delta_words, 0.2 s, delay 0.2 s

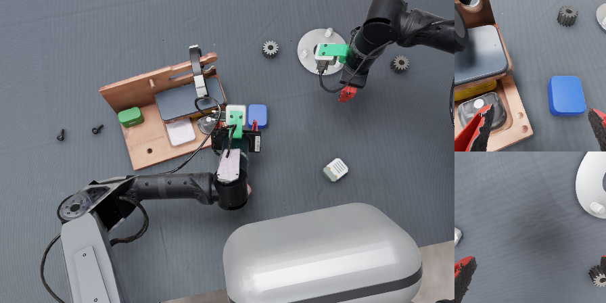R 274 871 391, 0 100 0, 27 1 96, 98. L 25 919 301, 9 62 78, 100 -6 -7, 72. Camera 1024, 0 97 25, 100 0 0

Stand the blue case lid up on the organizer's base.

R tipaway 0 open 1 L right 58 down 55 away 19 tipaway 2 cw 1 tipleft 3 close 1
